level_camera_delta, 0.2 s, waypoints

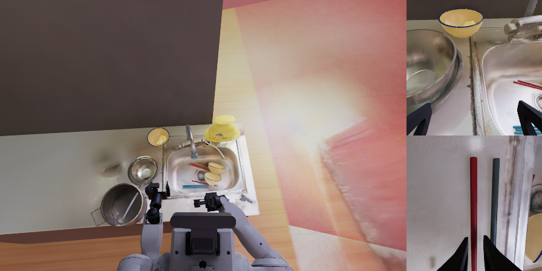R 40 1330 294, -28 94 18, -10 -22 97, 16. L -243 1242 382, -1 37 93, 100 -1 2, 89. Camera 1496, 1 87 49, 100 -1 0

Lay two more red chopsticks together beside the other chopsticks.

R499484502498501500501 L500500500
